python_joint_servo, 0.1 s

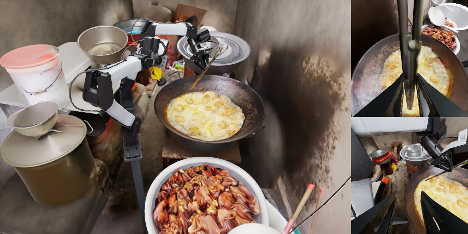R joints 46 57 53 -18 -14 4, 210 85 434, 45 81 -37, 84 -53 -15, 50. L joints 6 120 113 -67 46 70, 466 124 336, 27 -70 -66, -94 -35 -2, 26. Camera 33 -1008 948, 17 76 -63, 98 -22 0
right.servo_j([0.804, 0.999, 0.920, -0.307, -0.245, 0.066])
right.gripper.move(0.050)
left.servo_j([0.113, 2.101, 1.971, -1.169, 0.810, 1.220])
left.gripper.move(0.026)

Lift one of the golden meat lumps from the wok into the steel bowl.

right.servo_j([0.735, 1.029, 0.993, -0.310, -0.212, 0.168])
left.servo_j([0.106, 2.135, 1.967, -1.187, 0.879, 1.240])
left.gripper.move(0.000)
